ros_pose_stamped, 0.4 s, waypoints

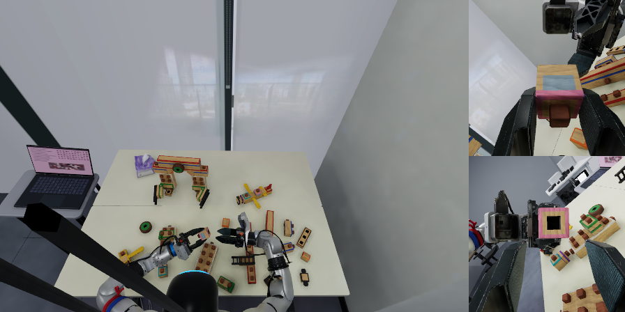R 300 -44 182, 14 99 3, 76 -9 -64, 49. L 306 14 179, 40 -90 17, -62 -40 -68, 31. Camera -62 -68 1000, 68 -4 -73, -3 -100 2
right_pose: {position: {x: 0.2995, y: -0.0439, z: 0.1825}, orientation: {x: -0.651, y: -0.250, z: -0.346, w: 0.627}}
right_gripper: {position: 0.0489}
left_pose: {position: {x: 0.3059, y: 0.0145, z: 0.1786}, orientation: {x: 0.374, y: -0.526, z: 0.749, w: 0.149}}
left_gripper: {position: 0.0312}

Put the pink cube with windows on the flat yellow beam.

right_pose: {position: {x: 0.3000, y: -0.0447, z: 0.1941}, orientation: {x: -0.653, y: -0.250, z: -0.347, w: 0.625}}
right_gripper: {position: 0.0498}
left_pose: {position: {x: 0.2933, y: 0.0318, z: 0.1759}, orientation: {x: 0.333, y: -0.624, z: 0.699, w: 0.109}}
left_gripper: {position: 0.0000}
